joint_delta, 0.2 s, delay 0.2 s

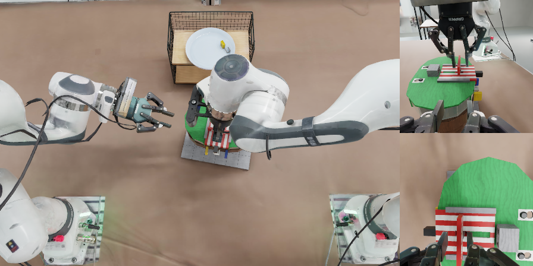R joints 15 11 49 -119 -8 128 -10, 257 -11 217, -1 4 -100, 98 -20 -1, 28. L joints -51 -7 25 -153 -89 119 146, 292 151 224, -19 -91 -37, -98 21 -1, 31. Camera -41 28 1065, 32 2 -95, -1 -100 -3

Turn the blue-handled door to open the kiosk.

R504498496497494504506499 L500500500500500500500499
